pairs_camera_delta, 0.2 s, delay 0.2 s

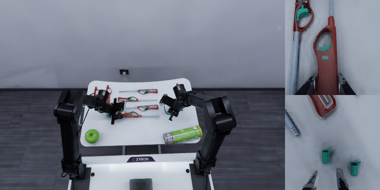R 178 100 1033, -22 37 90, 49 -76 43, 26. L -118 124 1060, 73 36 59, -2 87 -50, 29. Camera 996, -1 -50 -87

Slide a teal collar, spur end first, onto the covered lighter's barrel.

R: position x=-5 y=+6 z=+14 rotation rx=-0.1 ry=+0.2 rz=+0.4 grip=+1 | L: position x=-1 y=+1 z=+1 rotation rx=+0.1 ry=-0.4 rz=+0.4 grip=-14
